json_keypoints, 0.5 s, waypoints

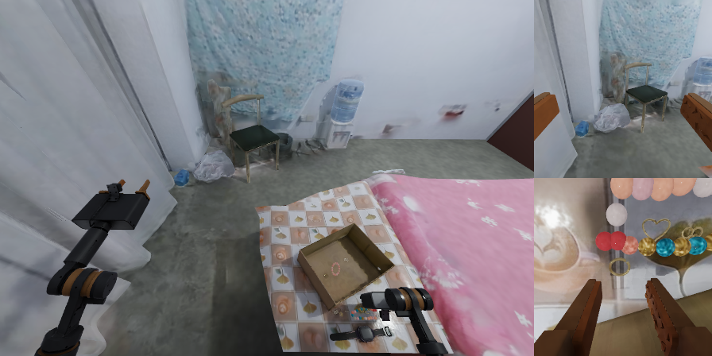R 406 -418 29, 19 1 -98, 0 100 1, 26. L 629 420 462, 100 -1 1, -1 -100 0, 72. Base. Camera 228 -1 875, 72 0 -69, 0 -100 0
{"right": {"points": [384.1, -418.6, 147.1, 406.3, -441.0, 29.0, 406.3, -394.9, 29.3]}, "left": {"points": [509.4, 420.6, 461.0, 629.1, 373.8, 462.5, 629.7, 465.8, 462.4]}, "base": [0.0, 0.0, 0.000]}

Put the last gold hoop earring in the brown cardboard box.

{"right": {"points": [383.9, -419.5, 140.9, 406.1, -441.4, 22.8, 406.1, -396.3, 23.1]}, "left": {"points": [509.4, 420.7, 461.0, 629.0, 373.9, 462.4, 629.7, 465.9, 462.5]}, "base": [0.0, 0.0, 0.001]}
